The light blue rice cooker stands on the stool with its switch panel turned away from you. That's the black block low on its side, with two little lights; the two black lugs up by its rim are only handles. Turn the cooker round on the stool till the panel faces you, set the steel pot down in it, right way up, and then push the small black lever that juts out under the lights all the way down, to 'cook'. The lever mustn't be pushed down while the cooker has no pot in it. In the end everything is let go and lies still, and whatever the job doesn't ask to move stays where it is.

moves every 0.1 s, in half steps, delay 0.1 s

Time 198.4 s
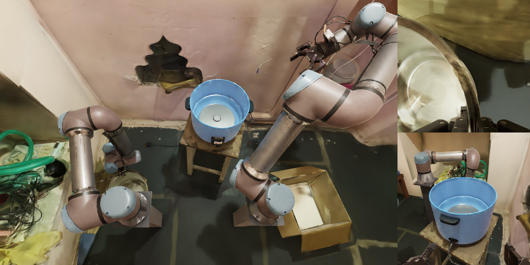C562 R605678425422559478472500596087 L364884358508596472473530592008

L518338527500474500492
L525316532500464500492
L529300535500458500492
L533292535500452500492
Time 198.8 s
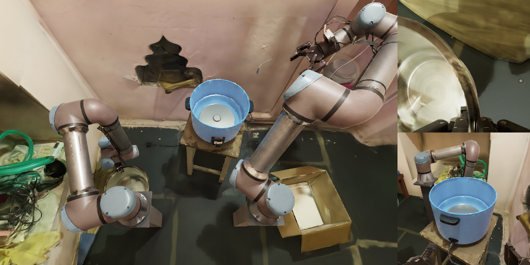C562 R605678425422559478472500596087 L366865361511596473462530588008

L538286535500446500492
L540284531500444500492
L543282527500442500492
L544282520500442500492
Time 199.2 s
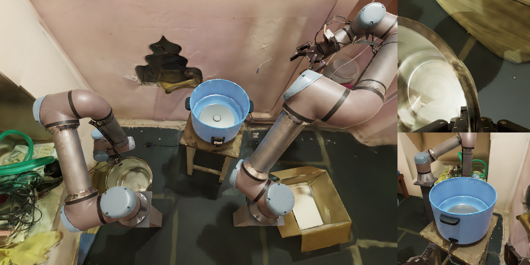C562 R605678425422559478472500596087 L370840366517596476443529577008

L546282515502442499492
L544282507502442499492
L546282501502442499492
L545282495499444498492
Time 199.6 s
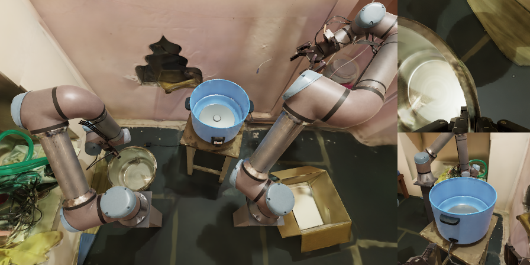C562 R605678425422559478472500596087 L375813368522596481427529561008

L546282493499446498492
L546282488499446498492
L545282484500448500492
L548284480500450500492
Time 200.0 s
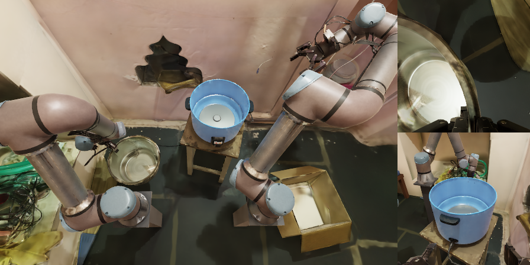C562 R605678425422559478472500596087 L380787367526596487415529543008

L549284477500450500492
L552286474500450500492
L555286472500452500492
L559288470500452500492
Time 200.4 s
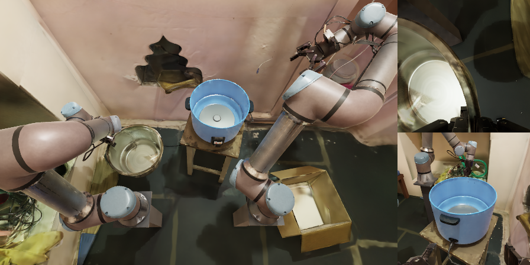C562 R605678425422559478472500596087 L386761365528596492407529524008

L562288471500452500492
L567290473502452499492
L571290473502452499492
L580294473502452499492
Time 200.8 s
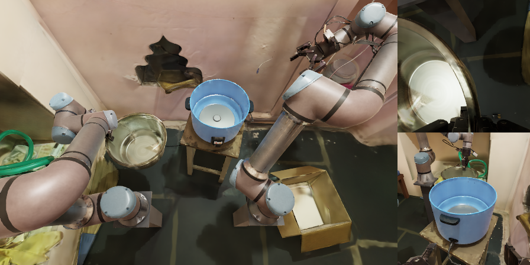C562 R605678425422559478472500596087 L393736362529596498404529505008

L585296473502452499492
L594300472499452498492
L599302474499452498492
L610308478499452498492
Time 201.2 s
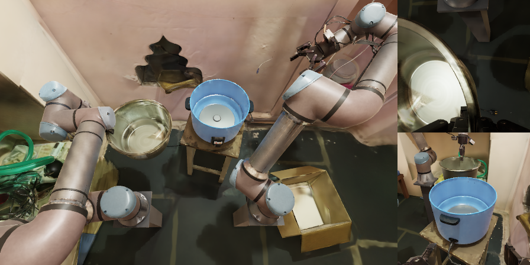C562 R605678425422559478472500596087 L403712360529596504405529486008

L620314479502452499492
L631322485502452499492
L640330489502452499492
L652342494502452499492
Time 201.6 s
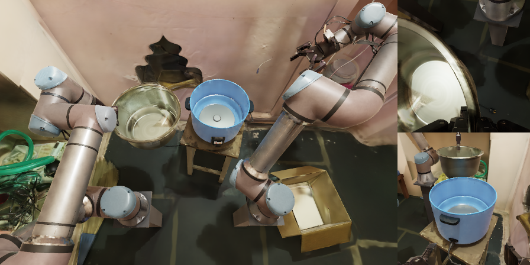C562 R605678425422559478472500596087 L418690358527596510410529467008

L663352498502452499492
L673366504502452499492
L682378509502452499492
L689392514501452497492
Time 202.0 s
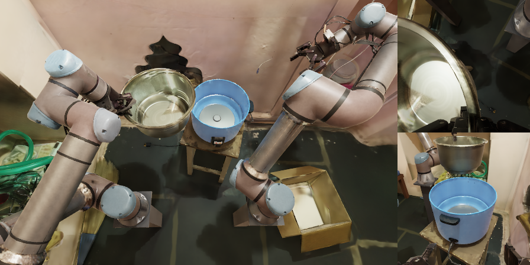C562 R605678425422559478472500596087 L437673359524596515418528450008

L696404519501454497492
L702420523501454497492
L707430527499456498492
L710446530500456500492
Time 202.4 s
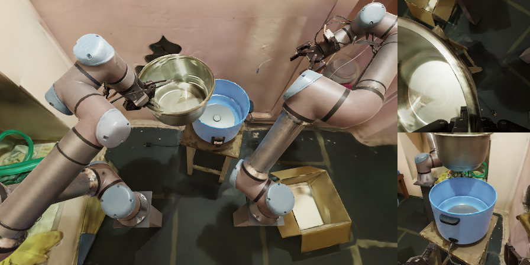C562 R605678425422559478472500596087 L461662362521596520430529435008

L712458533500458500492
L709478535502460499492
L703494538502462499492
L684514534502466499492
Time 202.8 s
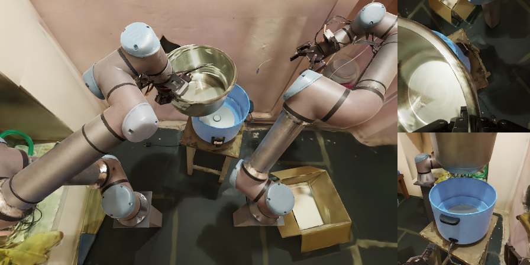C562 R605678425422559478472500596087 L486658366517596523442528424008

L665530533502470499492
L630544526502478499492
L600554521501484497492
L565554514499490498492
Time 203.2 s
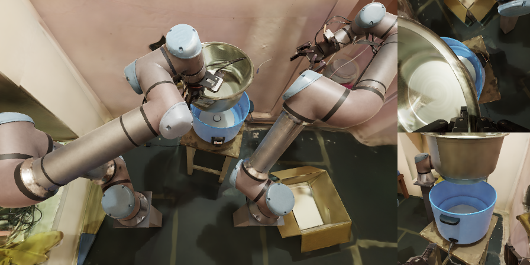C562 R605678425422559478472500596087 L505662370514596525451529418008

L540550509499494498492
L522538504
L512524501
L506512499
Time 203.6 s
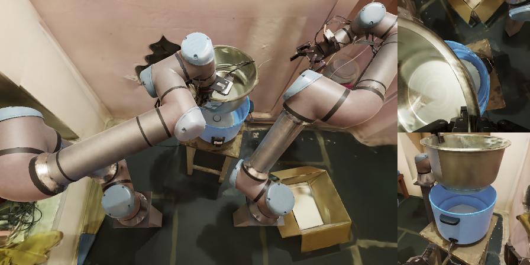C562 R605678425422559478472500596087 L510667371514596525453529416008

L502506499
hold
hold
hold
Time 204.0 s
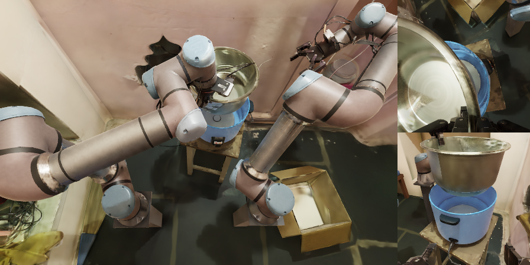C562 R605678425422559478472500596087 L510669371514596525454529416008

L500496500
L500496500
L500496500
hold
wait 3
